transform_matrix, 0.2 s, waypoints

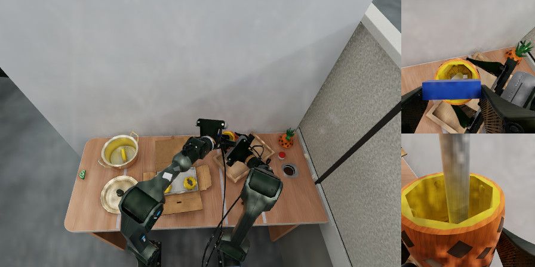R 435 -192 104, 83 45 -33, 56 -62 55, 82. L 391 -135 204, 59 -46 -66, -35 -89 30, 56. Camera -122 -37 1001, 56 -2 -83, -3 -100 0
right matrix: -0.041 0.558 0.829 0.435 0.646 -0.618 0.449 -0.192 0.762 0.554 -0.335 0.104; gripper: 0.082
left matrix: 0.726 -0.353 0.590 0.391 -0.054 -0.885 -0.462 -0.135 0.685 0.304 -0.662 0.204; gripper: 0.056

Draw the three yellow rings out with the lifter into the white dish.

right matrix: -0.047 0.562 0.826 0.435 0.649 -0.612 0.453 -0.191 0.760 0.557 -0.336 0.104; gripper: 0.060
left matrix: 0.733 -0.352 0.583 0.390 -0.063 -0.888 -0.456 -0.135 0.678 0.297 -0.672 0.198; gripper: 0.040
